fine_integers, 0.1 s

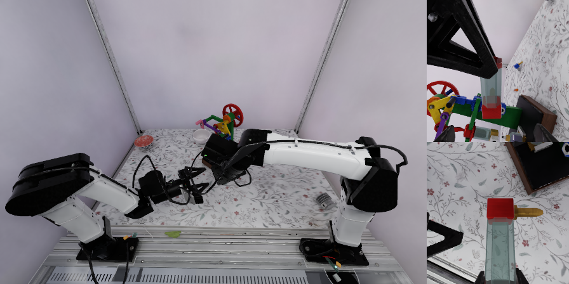R 187 -16 203, 42 20 -88, 44 -90 0, 24. L 196 54 180, 43 -90 -1, -27 -12 -96, 68. Camera -176 4 666, 77 2 -64, 1 -100 -2
18677,-1622,20273,-28744,-6597,-7180,2404,19634,5376,18016,-7825,20172,-21332,6849

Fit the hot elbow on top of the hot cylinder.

18679,-1621,20274,-28743,-6597,-7181,0,20870,3197,18558,-7830,19947,-21455,6932
